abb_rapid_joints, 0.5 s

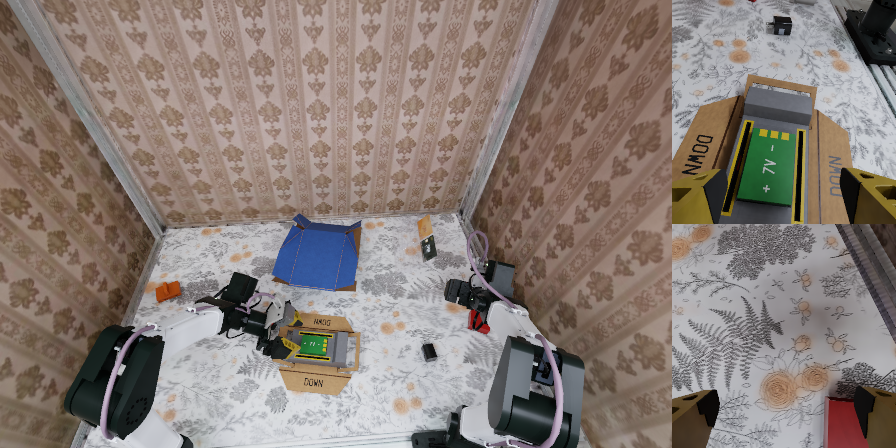R joints -23 83 44 -13 -8 0, 341 -429 97, 61 -12 -79, -32 -94 -10, 80. L joints -22 98 52 -22 59 54, 253 53 110, -14 -87 -48, -98 7 16, 68. Camera -89 -35 896, 67 -4 -74, -7 -100 -1
T_ROB_R: MoveAbsJ [-23.1,83.2,44.2,-13.0,-7.9,0.2], vmax, fine, tool0;
T_ROB_R: g_MoveTo 79.8;
T_ROB_L: MoveAbsJ [-21.8,97.7,51.7,-22.0,58.9,54.4], vmax, fine, tool0;
T_ROB_L: g_MoveTo 67.5;

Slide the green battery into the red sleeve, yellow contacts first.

T_ROB_R: MoveAbsJ [-29.6,73.6,30.2,-2.4,-6.4,-3.8], vmax, fine, tool0;
T_ROB_R: g_MoveTo 79.6;
T_ROB_L: MoveAbsJ [-21.7,101.1,51.7,-17.5,62.4,64.2], vmax, fine, tool0;
T_ROB_L: g_MoveTo 68.0;
